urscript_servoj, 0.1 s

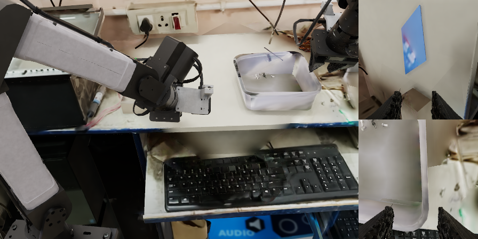R joints 12 106 85 -45 -5 8, 426 -205 116, 37 16 -92, 9 -99 -14, 42. L joints -38 90 45 -7 -28 61, 339 141 74, 71 3 -70, -70 1 -71, 30. Camera -245 2 556, 73 15 -67, 13 -99 -8
servoj([0.2081, 1.8478, 1.4751, -0.7877, -0.0886, 0.1476]) # right
rq_move(140) # right
servoj([-0.6709, 1.5731, 0.7800, -0.1270, -0.4970, 1.0582]) # left
rq_move(175) # left

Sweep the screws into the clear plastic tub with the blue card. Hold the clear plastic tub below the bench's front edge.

servoj([0.2107, 1.7926, 1.5053, -0.8417, -0.0770, 0.1456]) # right
rq_move(137) # right
servoj([-0.6719, 1.5237, 0.8150, -0.1296, -0.5020, 1.0352]) # left
